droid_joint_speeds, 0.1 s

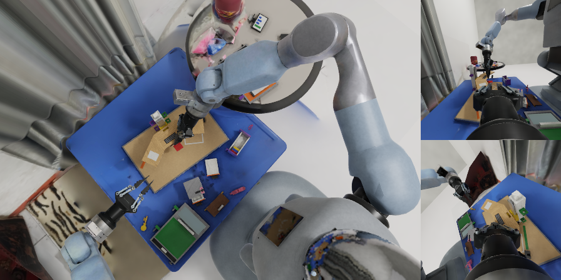R joints 39 62 -109 86 113 -18 -21, 470 11 145, -1 63 -77, 73 -53 -44, 0. L joints 21 -37 32 -62 -56 -31 76, 441 161 180, 0 -98 -21, -100 2 -8, 20. Camera 267 52 1304, 10 -11 -99, -73 -69 0

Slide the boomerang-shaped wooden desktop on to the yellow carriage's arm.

[-0.01, 0.01, 0.00, -0.07, -0.01, -0.01, -0.07, 1.00, 0.00, 0.00, 0.00, 0.00, 0.00, 0.00, 0.00, 0.81]
